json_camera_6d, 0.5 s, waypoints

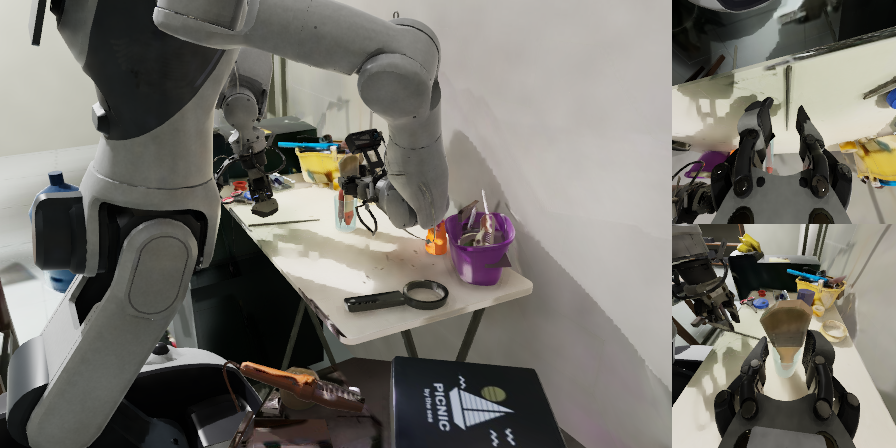R 32 -101 1220, -49 -27 83, 86 -26 43, 47. L -166 -35 1295, 17 88 43, -22 -39 89, 28. Camera 536, 0 -91 -41
{"right": {"position": [0.032, -0.101, 1.220], "rotation": [-0.099, -0.929, -0.356, 0.865, -0.257, 0.431], "gripper": 0.047}, "left": {"position": [-0.166, -0.035, 1.295], "rotation": [-0.960, 0.249, -0.131, -0.224, -0.395, 0.891], "gripper": 0.028}}

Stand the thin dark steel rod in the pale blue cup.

{"right": {"position": [0.032, -0.100, 1.220], "rotation": [-0.099, -0.929, -0.356, 0.865, -0.257, 0.431], "gripper": 0.028}, "left": {"position": [-0.165, -0.004, 1.310], "rotation": [-0.960, 0.249, -0.130, -0.223, -0.395, 0.891], "gripper": 0.028}}
